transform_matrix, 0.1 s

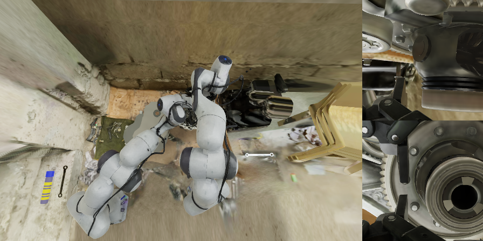R 609 -416 264, -5 14 -99, 94 34 0, 88. L 602 -394 258, 28 -80 -53, 94 34 -1, 88. Camera 180 -195 1236, 27 -4 -96, -13 -99 0
right matrix: -0.336 0.941 -0.045 0.609 0.931 0.339 0.137 -0.416 0.144 0.004 -0.990 0.264; gripper: 0.088
left matrix: -0.184 0.941 0.284 0.602 0.495 0.338 -0.800 -0.394 -0.849 -0.007 -0.528 0.258; gripper: 0.088

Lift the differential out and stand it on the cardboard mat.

right matrix: -0.336 0.941 -0.046 0.612 0.931 0.339 0.136 -0.417 0.144 0.003 -0.990 0.261
left matrix: -0.185 0.939 0.291 0.605 0.491 0.344 -0.800 -0.396 -0.851 -0.005 -0.525 0.261
